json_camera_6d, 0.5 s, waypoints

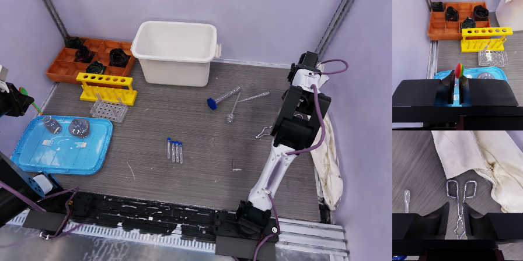R 382 -96 970, 38 21 90, 58 70 -41, 30. L -552 -106 801, 15 -60 78, 99 14 -8, 7. Camera 828, 0 -53 -85
{"right": {"position": [0.382, -0.096, 0.970], "rotation": [0.718, -0.681, -0.146, 0.581, 0.701, -0.413], "gripper": 0.030}, "left": {"position": [-0.552, -0.106, 0.801], "rotation": [0.063, -0.785, -0.617, 0.986, 0.145, -0.083], "gripper": 0.007}}

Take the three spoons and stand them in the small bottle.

{"right": {"position": [0.402, -0.100, 0.973], "rotation": [0.716, -0.679, -0.160, 0.567, 0.700, -0.434], "gripper": 0.030}, "left": {"position": [-0.552, -0.106, 0.801], "rotation": [0.063, -0.785, -0.617, 0.986, 0.145, -0.083], "gripper": 0.000}}
